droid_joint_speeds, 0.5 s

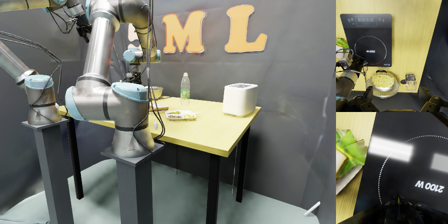R joints 119 -56 84 -118 -90 16, 529 146 66, 0 0 -100, -24 97 0, 5. L joints 73 -126 111 -104 -83 -16, 381 361 424, 49 -2 -87, -1 100 -3, 88. Camera -479 -763 311, 81 52 -25, 54 -84 0

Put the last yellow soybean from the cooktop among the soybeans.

[0.00, 0.00, 0.00, 0.01, 0.00, 0.00, 1.00, 0.00, 0.00, 0.00, 0.00, 0.00, 0.00, 0.00]
